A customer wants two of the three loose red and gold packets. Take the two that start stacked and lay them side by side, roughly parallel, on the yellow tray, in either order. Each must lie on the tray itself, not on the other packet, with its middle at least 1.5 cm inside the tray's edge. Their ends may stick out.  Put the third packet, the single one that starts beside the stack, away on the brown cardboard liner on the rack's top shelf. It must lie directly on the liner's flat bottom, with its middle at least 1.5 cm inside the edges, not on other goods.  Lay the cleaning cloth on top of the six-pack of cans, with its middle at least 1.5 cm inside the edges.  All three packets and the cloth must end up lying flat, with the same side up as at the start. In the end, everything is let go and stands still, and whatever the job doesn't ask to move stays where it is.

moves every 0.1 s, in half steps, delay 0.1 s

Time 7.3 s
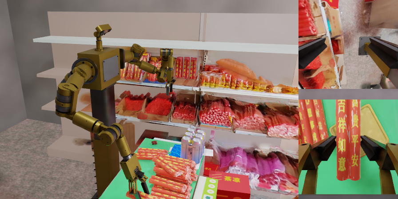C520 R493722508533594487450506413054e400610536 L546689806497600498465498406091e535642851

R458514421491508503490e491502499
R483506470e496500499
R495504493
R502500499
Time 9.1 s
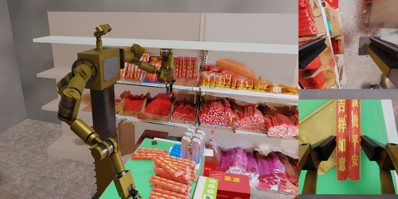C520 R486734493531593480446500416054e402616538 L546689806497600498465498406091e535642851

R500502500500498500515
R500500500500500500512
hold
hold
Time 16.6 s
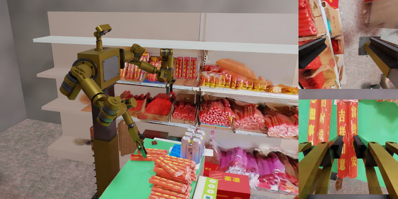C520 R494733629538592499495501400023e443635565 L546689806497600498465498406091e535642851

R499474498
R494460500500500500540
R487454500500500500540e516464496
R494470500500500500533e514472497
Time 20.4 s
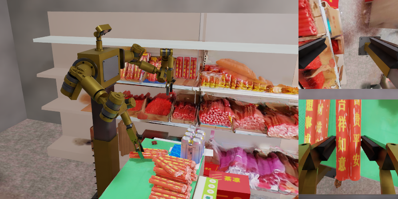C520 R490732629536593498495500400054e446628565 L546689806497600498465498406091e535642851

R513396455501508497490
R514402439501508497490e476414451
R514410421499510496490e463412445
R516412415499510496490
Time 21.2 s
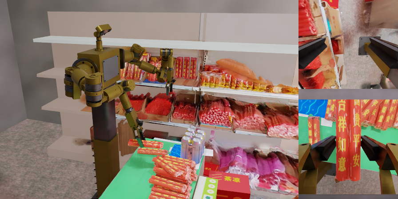C520 R492697602535593494484499401054e432601547 L546689806497600498465498406091e535642851

R510432400501512497490e419458464
R510434398499514498490e426462472
R507458438499510498490
R506484481501506497490
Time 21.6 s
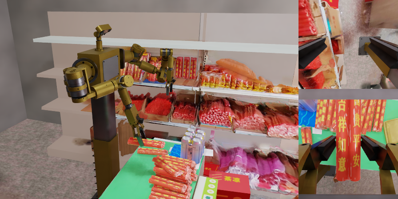C520 R493684584535593491477499403054e418595541 L546689806497600498465498406091e535642851

hold
hold
hold
R504506499e499504498
R517518494506502500490e497514499
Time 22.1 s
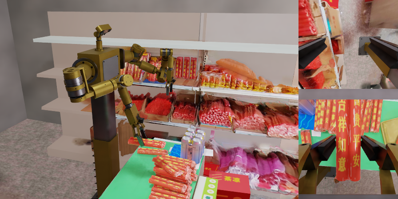C520 R494683582535593491475500403054e416595540 L546689806497600498465498406091e535642851

R532538482511506502490e494526496
R542560457515512505490e492538496
R547578430517516505490e485544495
R540594394511520502490e478546493
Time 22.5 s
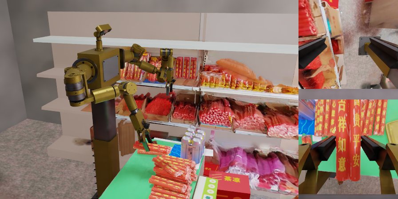C520 R503691577535594497472508404054e415600539 L546689806497600498465498406091e535642851

R524606355505524502490e473546495
R501612323499524503490e470542494
R477608302492524503490e468536495
R451598301487524505490e469528496
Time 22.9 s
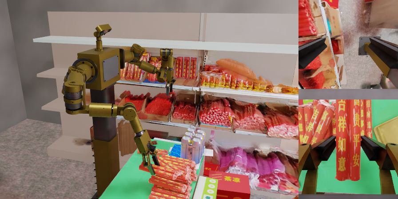C520 R509711546535593494458510410054e410608538 L546689806497600498465498406091e535642851

R440580318485520505490e473522497
R441556356487514505490e480514497
R456534410491510503490e487508498
R479514465496504501490e493502498
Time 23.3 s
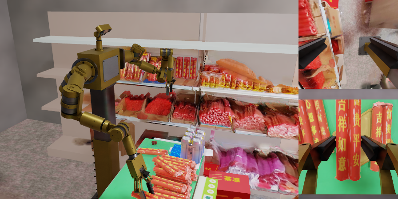C520 R499724513532593481447501415054e406612538 L546689806497600498465498406091e535642851

R493504494
hold
hold
hold
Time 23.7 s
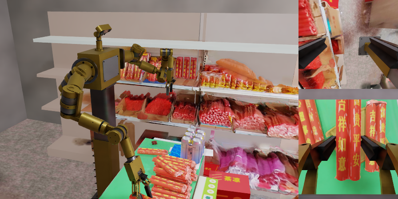C520 R498726510531593480447500415054e405613538 L546689806497600498465498406091e535642851

R499512498
R499524498
R498530501501502502490
R499532503
R501532502
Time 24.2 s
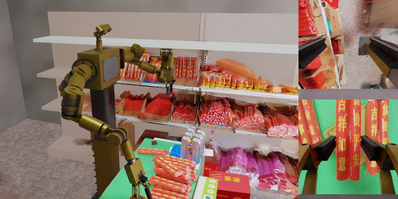C520 R498729510531593480446500416054e406614538 L546689806497600498465498406091e535642851

R498522501500502500490
R498516501
R500516500
R499514503
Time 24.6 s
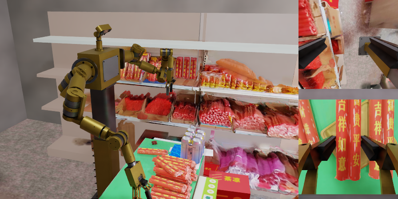C520 R498733510531593480445500416054e407616539 L546689806497600498465498406091e535642851

R499510503
R498504501500500500515
R500502500500500500515
R500500500500500500512
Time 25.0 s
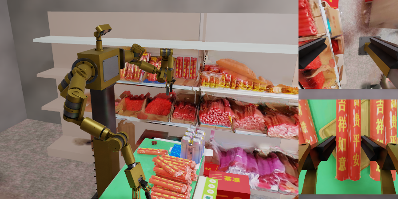C520 R498735510531593480445500416060e408617539 L546689806497600498465498406091e535642851

hold
hold
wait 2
R500470500
R500440500
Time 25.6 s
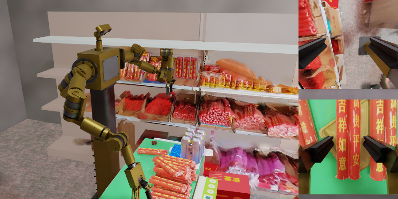C520 R497735510531593480445500416067e407617539 L546689806497600498465498406091e535642851

R504424528500496500509
R507424559500494500509
R509428578500492500507
R507432583500490500500
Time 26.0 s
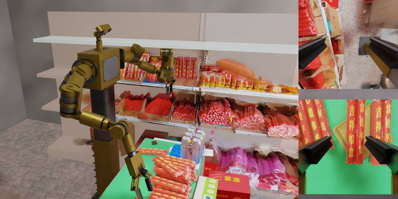C520 R497721519530594481447500415075e405611537 L546689806497600498465498406091e535642851

R508434585500490500500
R506436585500490500500
R509436588500490500500
R509438588500490500500
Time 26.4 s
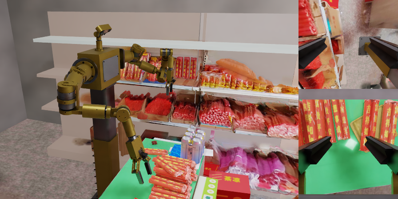C520 R497709536529594483453499412075e404608537 L546689806497600498465498406091e535642851

R510438592500490500500
R510438592500490500500
R510438592500490500500
R511440594502490499500
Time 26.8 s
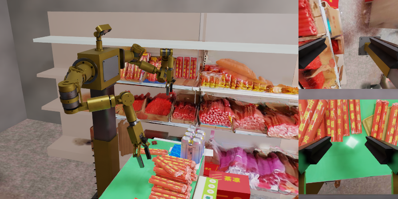C520 R497697554528595485458498409075e409607538 L546689806497600498465498406091e535642851

R512462557502494499500
R509486518
R503498503
hold
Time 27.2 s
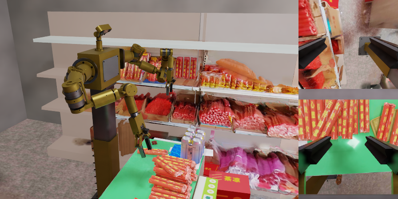C520 R498691564529595487461499408075e416607540 L546689806497600498465498406091e535642851

hold
R503504509e504502501
R513520540503496501500e524508508
R521540582508494504500e550516520
R524556619510492505500e574522533
R523566649509488507500e593524549
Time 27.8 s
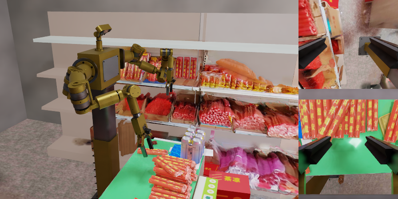C520 R501696575528595490462502407075e423609543 L546689806497600498465498406091e535642851

R518572670507484508500e607524565
R512572683507482508500e612520580
R500570681503482508500e611514594
R490564672499480504500e604508605
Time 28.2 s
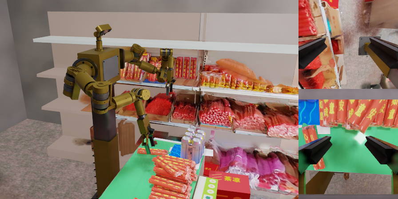C520 R504711608523597498470505405075e442613556 L546689806497600498465498406091e535642851

R484554659496478501500e593502609
R483546638494480500500e580498609
R486538618495482498500e566494604
R488530594494484496500e549490588
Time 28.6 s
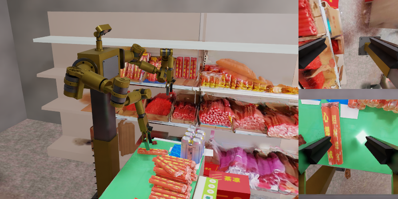C520 R501723638522597498481502402075e460614576 L546689806497600498465498406091e535642851

R490520565494486496500e534492571
R494510541497490497500e520494542
R497502516e506498517
R499500504
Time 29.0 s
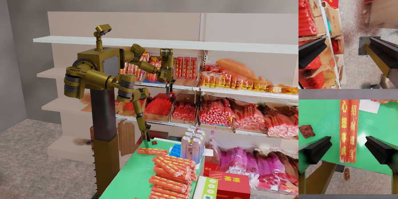C520 R499726649525597497489500401075e466613589 L546689806497600498465498406091e535642851

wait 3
R500512500500502500500
R500524500
R498530501500504500500
R496530501
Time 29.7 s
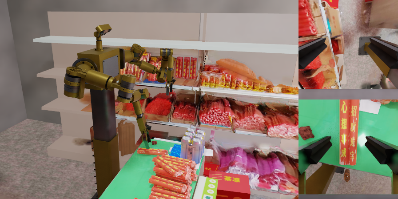C520 R500729649526597497487500401075e466614589 L546689806497600498465498406091e535642851

R496530501
R498532501501502502500
R497532499500504500500
R497524499
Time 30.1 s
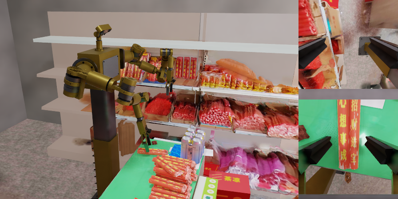C520 R500735649526597496485500401075e466618591 L546689806497600498465498406091e535642851

R496520501
R498518501
R498514501
R498508501
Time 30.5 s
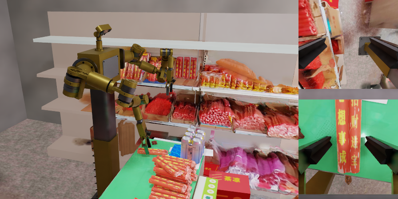C520 R500739649526596496484500401075e466621591 L546689806497600498465498406091e535642851

R498504501501500502467
R498502501501500502467
R500500500500502500476
R500500500500500500489
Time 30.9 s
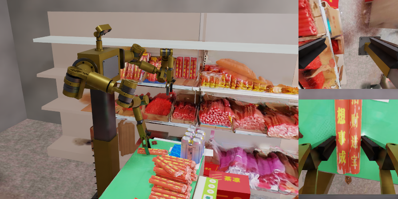C520 R500739650525597496485500401054e466621591 L546689806497600498465498406091e535642851

R498500501500500500489
R499500498500500500489
R500476500
R500452500
R507456508499484498490
R511472513499468498490
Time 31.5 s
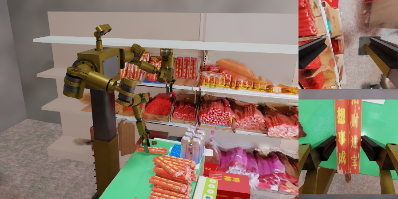C520 R499735650525597496487500401054e466618591 L546689806497600498465498406091e535642851

R511480513500466500490
R511482513500466500490
R513482517500464500490
R512484515500464500490
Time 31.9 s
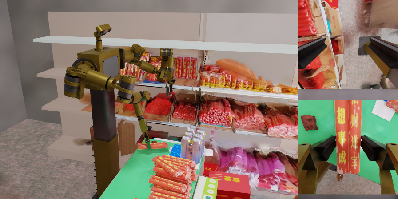C520 R501730654525597503514500401054e466614588 L546689806497600498465498406091e535642851

R514486516501466497490
R513486517501466497490
R511486517500464500490
R513486517500466500490
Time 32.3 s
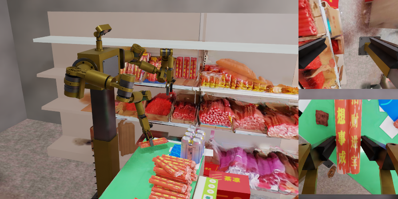C520 R503728658523597511541500409054e466612586 L546689806497600498465498406091e535642851

R513486517500466500490
R511488517500464500490
R511488519500466500490
R511488519500466500490
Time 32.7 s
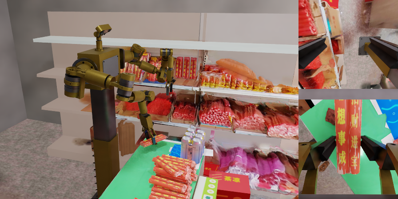C520 R504725662519597516565500424054e466610586 L546689806497600498465498406091e535642851

R511486519500466500490
R511486519502466499490
R512486521502464499490
R511488519500466500490
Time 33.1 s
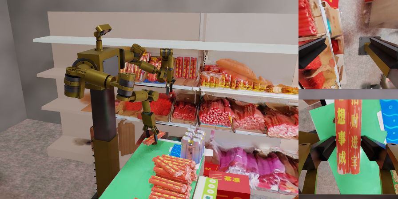C520 R507723665514597521583500444054e466610587 L546689806497600498465498406091e535642851

R507492512500482500490
R507494512500484500490
R505492515500476500490
R505492515500478500490
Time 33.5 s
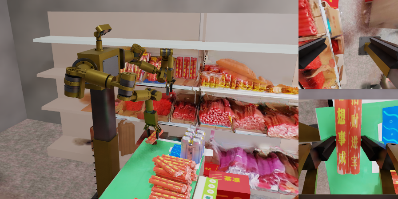C520 R509721668510597523592500460054e467611589 L546689806497600498465498406091e535642851

R508490516500474500490
R509488520500466500490
R510484522503466501490
R508484523501466502490
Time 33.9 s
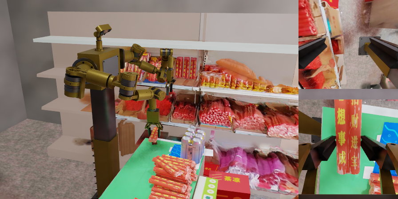C520 R510719671505597525598500482054e468611594 L546689806497600498465498406091e535642851

R509484520500464500490
R506482523502464499490
R505488513500482500490
R503496508
